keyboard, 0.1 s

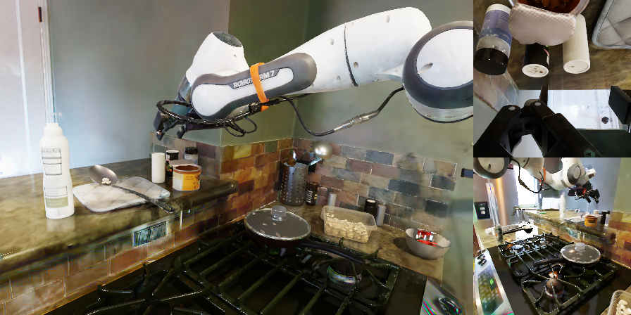R -191 120 806, -47 74 48, -70 2 -72, 66. Camera 447, 2 21 98, 100 -8 0

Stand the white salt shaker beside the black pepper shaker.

> d10 r3 s10 z22
